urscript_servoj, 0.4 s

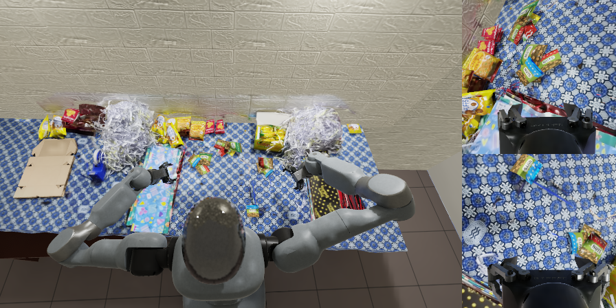R joints 74 31 -146 107 13 10 -34, 393 -370 144, 15 20 -97, 85 47 23, 102. L joints 60 -20 -5 -112 -9 29 39, 475 256 127, 48 -35 -80, -87 -25 -42, 76. Camera -90 -27 1339, 48 -3 -88, -4 -100 1
servoj([1.2925, 0.5393, -2.5475, 1.8718, 0.2307, 0.1748, -0.5966]) # right
rq_move(1) # right
servoj([1.0553, -0.3413, -0.0847, -1.9572, -0.1489, 0.5078, 0.6762]) # left
rq_move(64) # left

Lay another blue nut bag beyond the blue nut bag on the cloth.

servoj([1.3160, 0.5778, -2.5476, 1.8640, 0.0173, 0.2162, -0.5799]) # right
rq_move(0) # right
servoj([0.6445, -0.5625, 0.1682, -1.7122, 0.1683, 0.3418, 1.0389]) # left
rq_move(65) # left
